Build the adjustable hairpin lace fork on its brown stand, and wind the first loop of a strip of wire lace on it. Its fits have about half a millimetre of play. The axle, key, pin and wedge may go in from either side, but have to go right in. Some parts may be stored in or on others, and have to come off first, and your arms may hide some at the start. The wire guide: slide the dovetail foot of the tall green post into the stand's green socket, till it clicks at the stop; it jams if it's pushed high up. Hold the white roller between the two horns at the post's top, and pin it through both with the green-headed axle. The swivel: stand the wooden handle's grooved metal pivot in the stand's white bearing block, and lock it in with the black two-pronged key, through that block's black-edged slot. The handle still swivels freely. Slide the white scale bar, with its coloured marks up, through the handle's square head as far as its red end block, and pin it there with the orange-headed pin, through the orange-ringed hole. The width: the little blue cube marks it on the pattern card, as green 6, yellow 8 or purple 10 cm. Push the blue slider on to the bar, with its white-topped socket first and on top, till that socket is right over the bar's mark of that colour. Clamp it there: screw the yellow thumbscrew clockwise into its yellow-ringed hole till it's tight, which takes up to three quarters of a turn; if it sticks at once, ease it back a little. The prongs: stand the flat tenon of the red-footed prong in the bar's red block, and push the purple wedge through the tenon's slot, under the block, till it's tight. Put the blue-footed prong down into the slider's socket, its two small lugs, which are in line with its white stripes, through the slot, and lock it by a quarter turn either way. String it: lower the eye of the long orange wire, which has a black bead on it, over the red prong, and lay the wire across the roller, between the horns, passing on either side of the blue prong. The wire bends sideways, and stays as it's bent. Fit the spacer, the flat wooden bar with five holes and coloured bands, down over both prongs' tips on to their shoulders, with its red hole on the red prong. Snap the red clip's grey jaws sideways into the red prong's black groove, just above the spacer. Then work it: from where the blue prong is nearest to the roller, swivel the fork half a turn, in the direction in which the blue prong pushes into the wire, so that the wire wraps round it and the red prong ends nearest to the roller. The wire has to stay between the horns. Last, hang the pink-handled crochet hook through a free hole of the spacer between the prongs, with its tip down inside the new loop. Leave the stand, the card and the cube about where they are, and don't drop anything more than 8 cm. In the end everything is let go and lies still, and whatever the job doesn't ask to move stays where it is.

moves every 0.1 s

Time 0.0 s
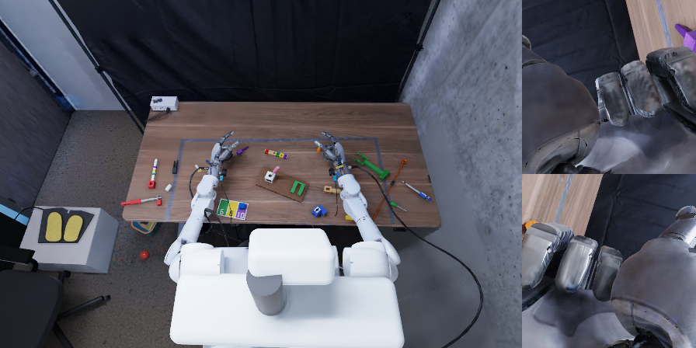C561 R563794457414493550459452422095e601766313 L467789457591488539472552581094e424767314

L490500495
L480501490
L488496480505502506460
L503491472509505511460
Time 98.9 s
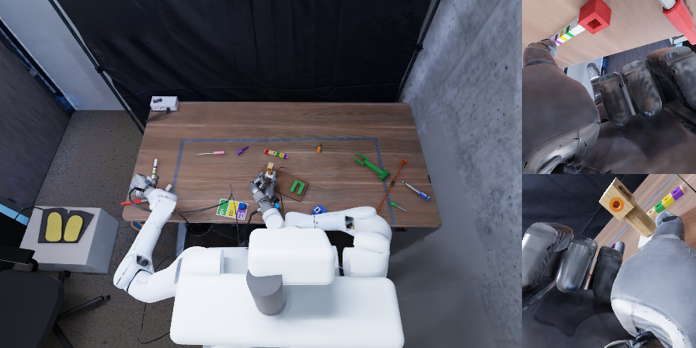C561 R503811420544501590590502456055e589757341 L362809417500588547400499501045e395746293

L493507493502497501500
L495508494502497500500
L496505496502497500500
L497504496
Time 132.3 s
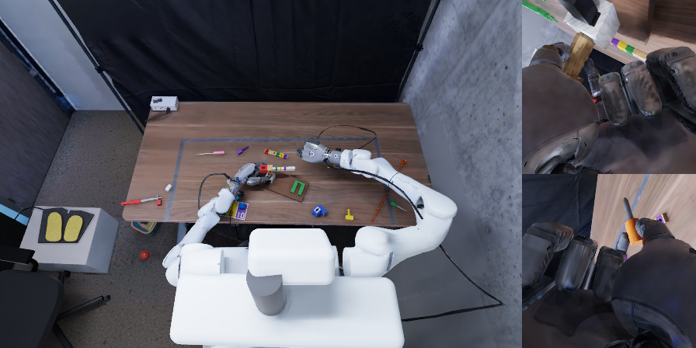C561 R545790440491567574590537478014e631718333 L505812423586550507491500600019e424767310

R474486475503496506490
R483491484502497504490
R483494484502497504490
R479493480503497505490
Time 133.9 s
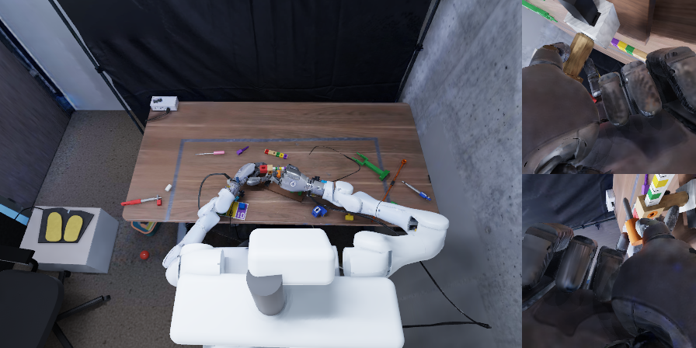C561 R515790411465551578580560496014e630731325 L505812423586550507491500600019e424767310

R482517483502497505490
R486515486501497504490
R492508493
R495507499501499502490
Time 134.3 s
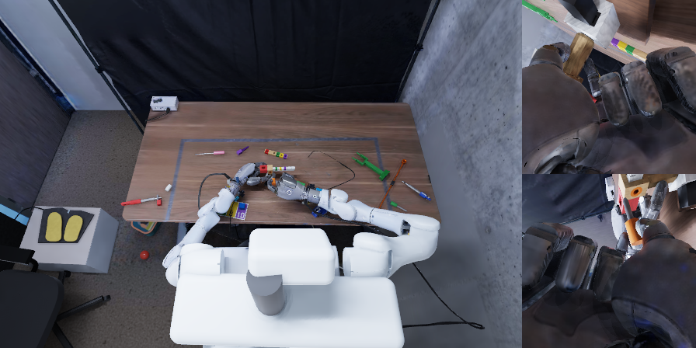C561 R509797404459548577576565500014e627737325 L505812423586550507491500600019e424767310

R495507502
R494509502501499502490
R495506502
R497505502501499502490
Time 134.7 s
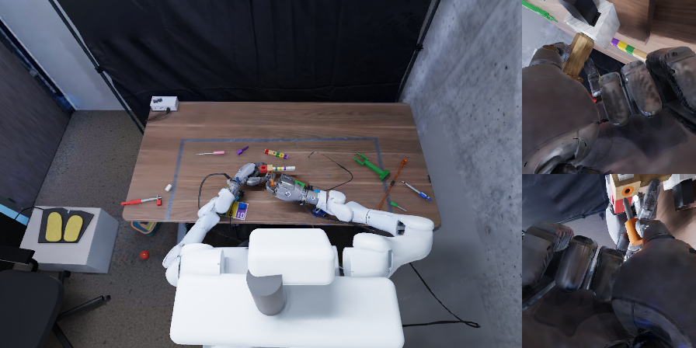C561 R508800405457547577575566502014e624741325 L505812423586550507491500600019e424767310

R497504502
R496505502
R496504502501500501490
R497501502
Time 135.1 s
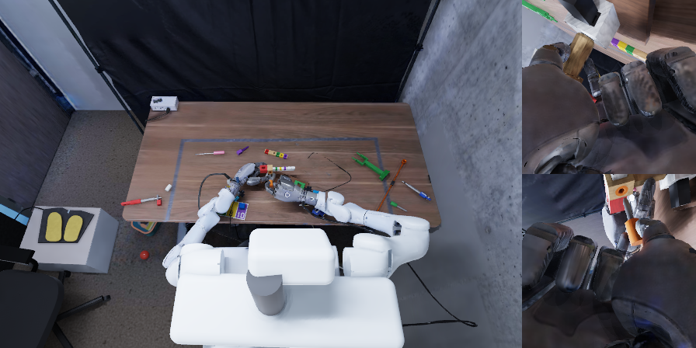C561 R506803405456546577574567502014e622743326 L505812423586550507491500600019e424767310

hold
R499497501
R499496501
R499497501
R499497501
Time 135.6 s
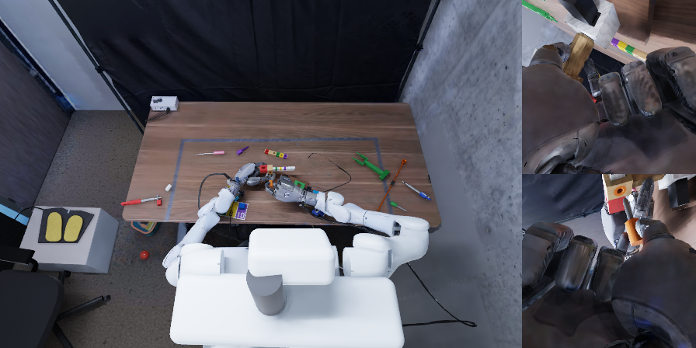C561 R506803405456545577574567503014e622743326 L505812423586550507491500600019e424767310

R499498501
R499498501
R500498501
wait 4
R500500504501500501490
R501501507501501502490
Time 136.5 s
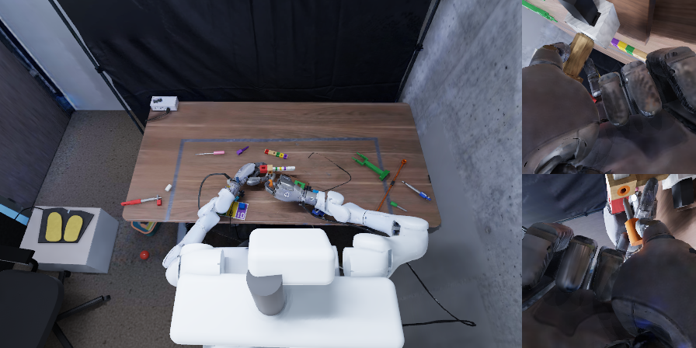C561 R506802405455544578573568503014e622743326 L505812423586550507491500600019e424767310

R501502506
R501502501
R500502499
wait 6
R499500501
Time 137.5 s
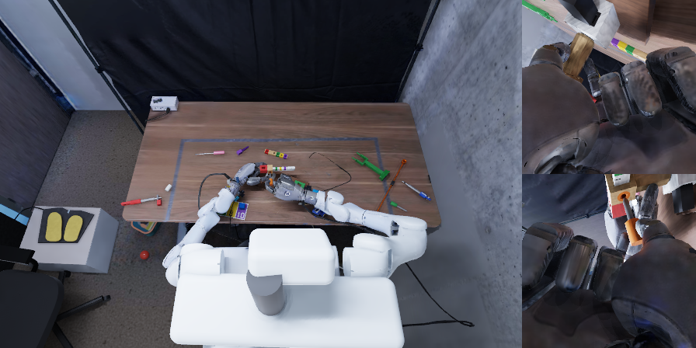C561 R506803407456544578572569503014e621744327 L505812423586550507491500600019e424767310

R499500502
R500500504
R500500505
R500499506
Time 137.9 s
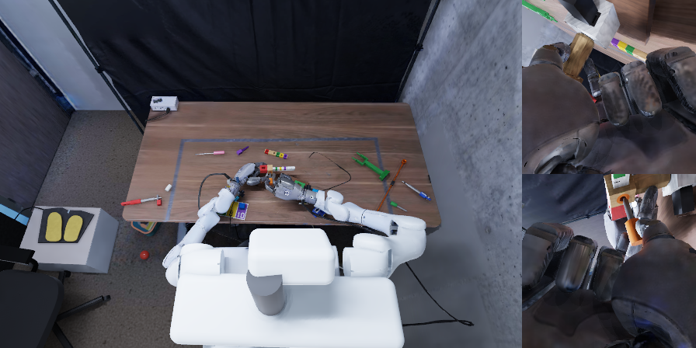C561 R506803408456544578572569503014e620745327 L505812423586550507491500600019e424767310

R500499507
R501498508
R500500500
R500500500500500500490 L502501499
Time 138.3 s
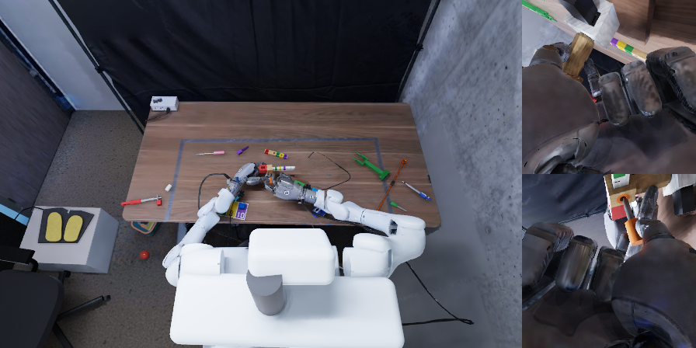C561 R506803408455544578572569503014e620745327 L504812424586550508491501600019e424767310

L502501499
L502501499
L502501499
L502501499
R500500498 L502501499
R500500495 L502501499
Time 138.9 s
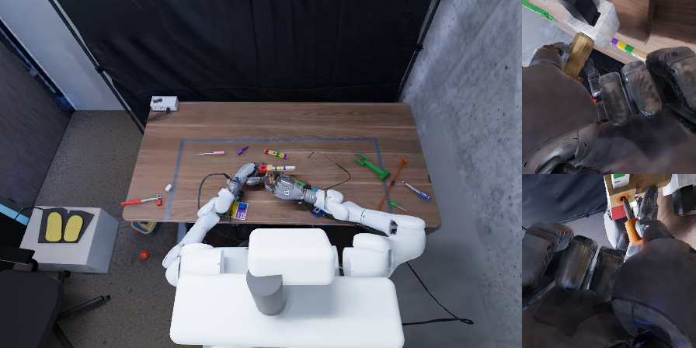C561 R506803408455544578572569503014e620745327 L505812424586550508491500600019e424767310

R500500496 L502501499
R501501497 L502501499
R501502498 L502501499
R501502498 L502501499
R501501498 L502501499
R501501498 L502501499
R500501498 L502501499
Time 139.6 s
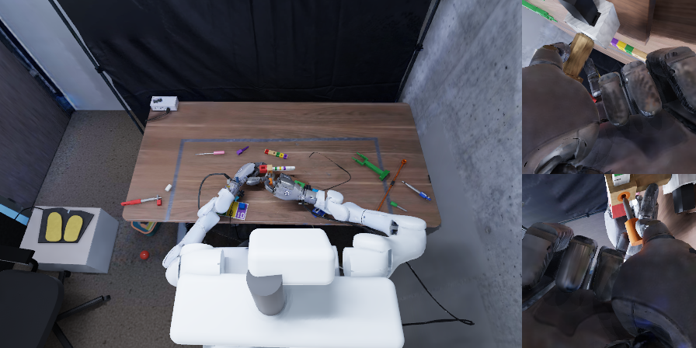C561 R506803407455544578572569503014e620744327 L505812424586550508491500600019e424767310

L502501499
L502501499
L502501499
L502501499
R501499501 L502501499
R501498501500500499490 L502501499
R501498501 L502501499
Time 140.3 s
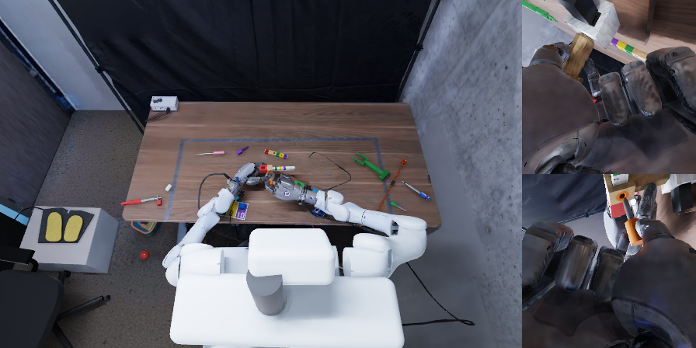C561 R506803407455544578573569503014e621744327 L505812424586550507491500600019e424767310

R500498501 L502501499
L502501499
L502501499
L502501499
L502501499
L502501499
L502501499
R500500502 L502501499
R500500503 L502501499
R499499504 L502501499
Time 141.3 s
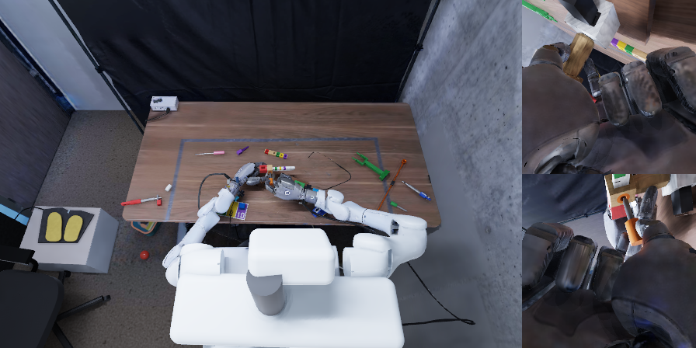C561 R506803408455544578573568503014e621744327 L505812423586550507491500600019e424767310

R499499505 L502501499
R499499506
R499499506 L502501499
R499499506 L502501499
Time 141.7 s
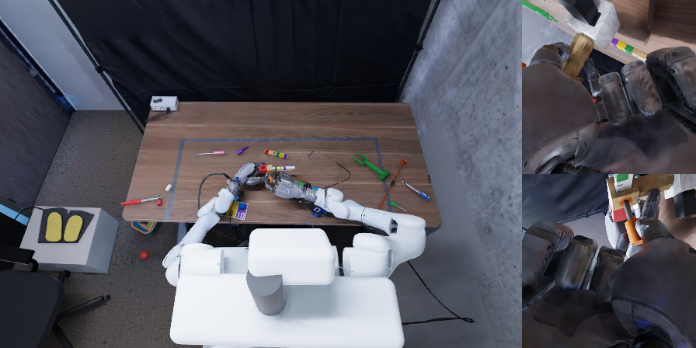C561 R506802410455544578573568503014e620744328 L505812423586550507491500600019e424767310

R500500507
R500500504
R500500502
hold
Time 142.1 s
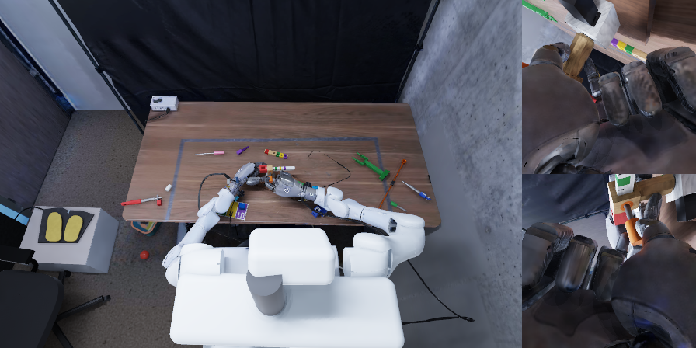C561 R506802411455544578573568503014e619745329 L505812423586550507491500600019e424767310

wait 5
R500500503500500504490
R500500505500500508490
R500500507500500506490
R500500508
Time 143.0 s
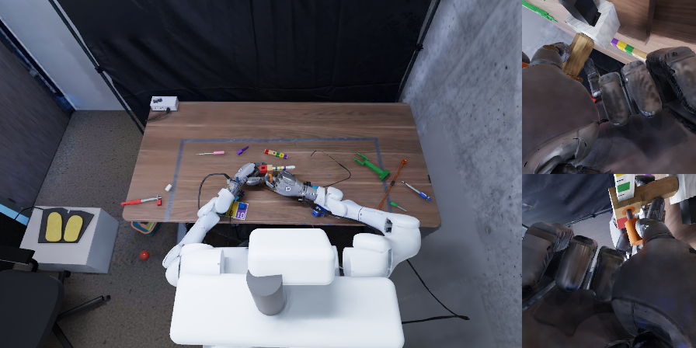C561 R506802413452541577568573503014e617747329 L505812423586550507491500600019e424767310

R500500506
R500500506
R499500507
R499500507
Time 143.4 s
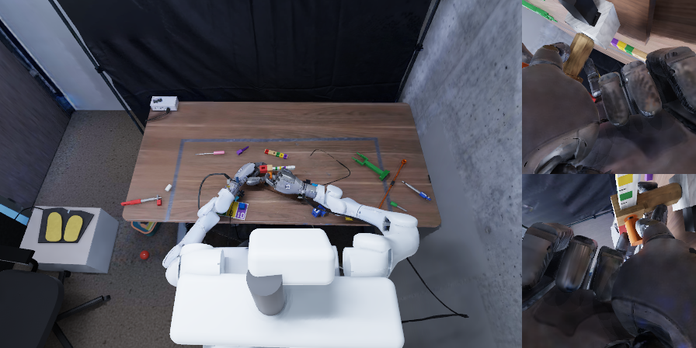C561 R506802416452541577568574503014e615747331 L505812423586550507491500600019e424767310

R500500506
R500500507
R500500506
R500500500 L502501499
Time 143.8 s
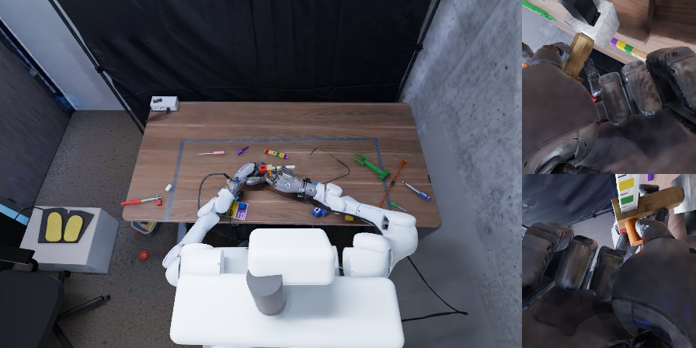C561 R506802417451541577567574504013e614748332 L504812424586550508491500600019e424767310

R500500500500500500490 L502501498
L502501498
L502501498
L502501498
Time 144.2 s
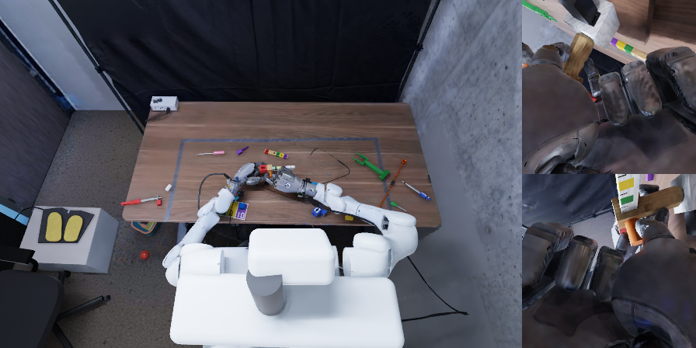C561 R506802417451541577567574504013e614748332 L504812424586550508491500600019e424767310

L502501498
R500500501500500500520 L502501498
R500500501500500500520 L502501498
R500500500500500500513 L502501498
L502501499
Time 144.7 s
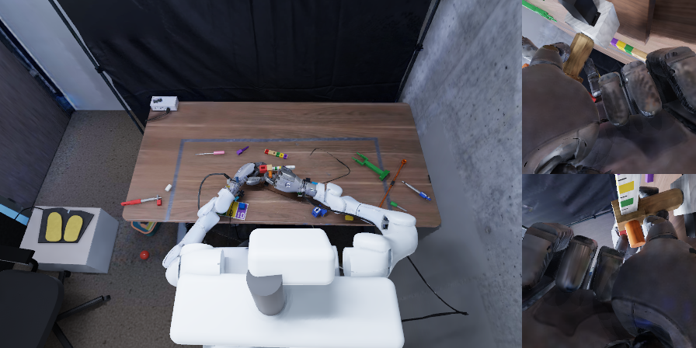C561 R506803417451541577568574504028e615747332 L504812424586550508491500600019e424767310

L502501499
L502501499
L502501499
R508492495 L502501499
R517485491498500500500 L502501499
R522484486491503498519 L502501499
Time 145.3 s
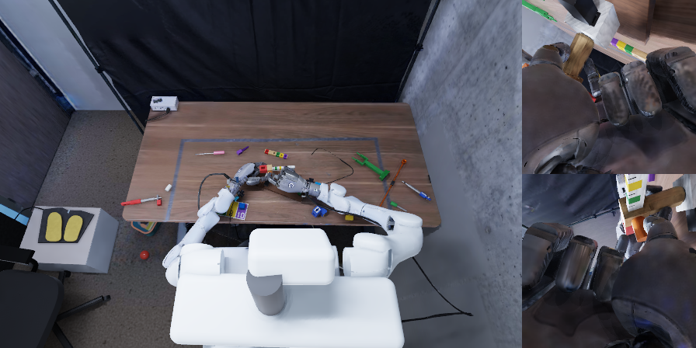C561 R510800414452544576568573501032e619743329 L504812424586550508491500600019e424767310

R521484482485504497519 L502501499
R519486477483503498510 L502501499
R519490476483503498500 L502501499
R520496474482503497500 L502501499
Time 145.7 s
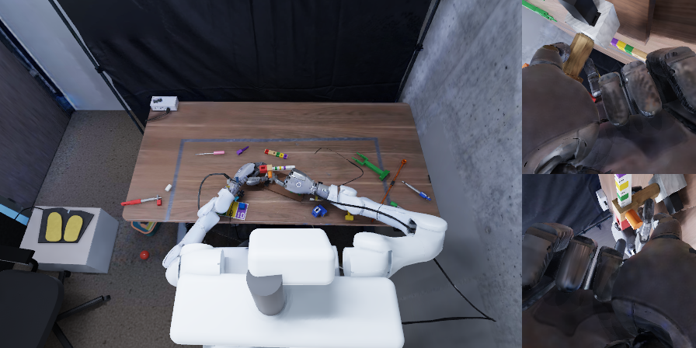C561 R519796406458564565570568478045e631731322 L504812424586550508491500600019e424767310

R520498474482503497500 L502501499
R520500475483504497500 L502501499
R520502475483504497500 L502501499
R519504475482504497500 L502501499
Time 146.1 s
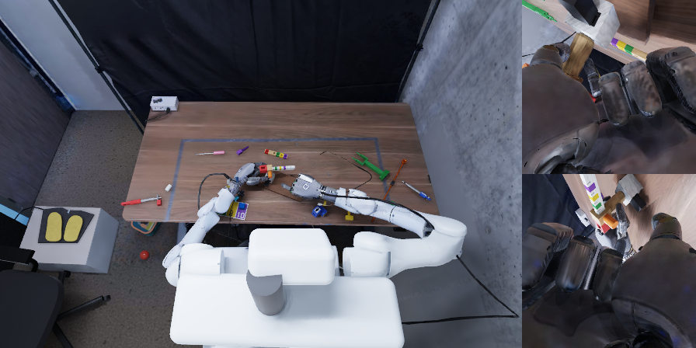C561 R528798395465580548571556457045e637721316 L504812424586550508491500600019e424767310

R520505476482504497500 L502501499
R520506476483503497500 L502501499
R521508477482503497500 L502501499
R520510477482504497500 L502501499
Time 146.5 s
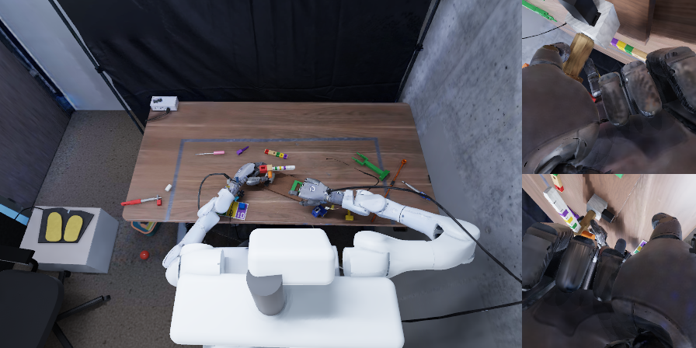C561 R535801385470591527570540441045e639715311 L504812424586550508491500600019e424767310

R521510478483504496500 L502501499
R523513476482505496500e500506475 L502501499
R527516471478506495500e500503478 L502501499
R521511478483504497500e500502484 L502501499
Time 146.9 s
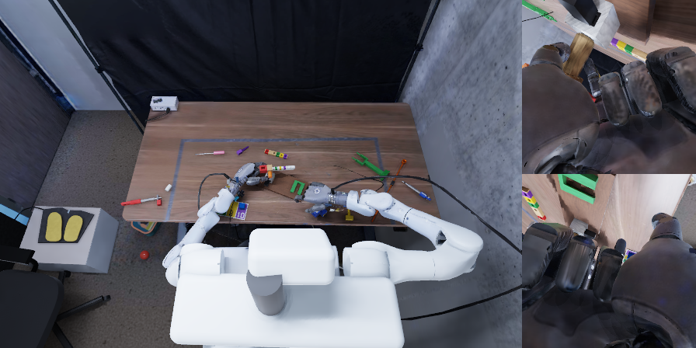C561 R542805378475596508568524431045e639716305 L504812424586550508491500600019e424767310

R517510483487503497500 L502501499
R514511487488503498500 L502501499
R512512488489503498500 L502501499
R509509494493502498500 L502501499
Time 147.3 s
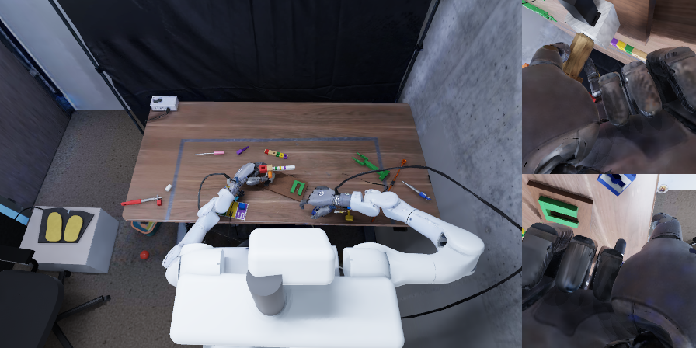C561 R547809372478597493566510426045e639716304 L504812424586550508491500600019e424767310

R506507497496501499500e498513494 L502501499
R506507499497501500500e497518492 L502501499
R507508500497502500500 L502501499
R507507501497501499500 L502501499
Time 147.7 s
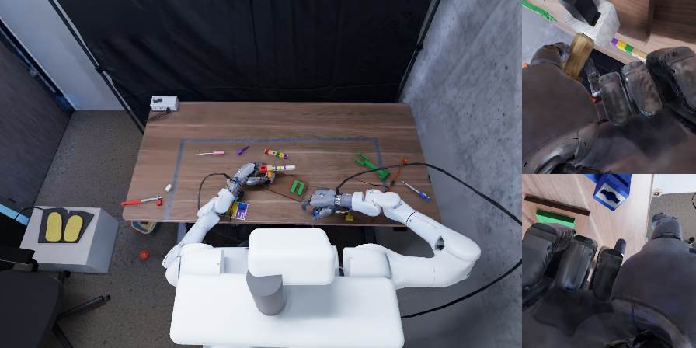C561 R549812372478597489565506424045e638721302 L504812424586550508491500600019e424767310

R505506500497501499500 L502501499
R504506501497501500500e496518493 L502501499
R505507500497501500500e494522492 L502501499
R504504501 L502501499
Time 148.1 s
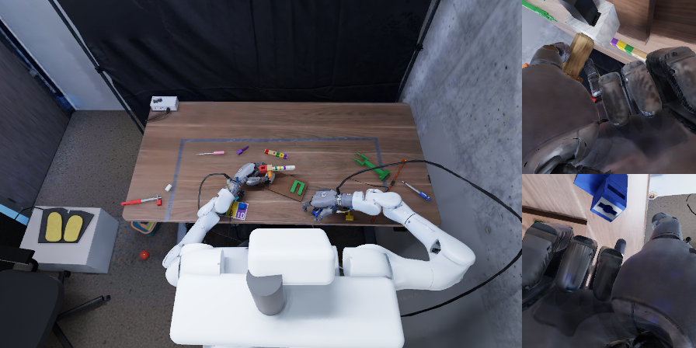C561 R551814372478597485565503424046e637727300 L504812424586550508491500600019e424767310

R503501502 L502501499
Re499505498 L502501499
Re499505498 L502501499
L502501499
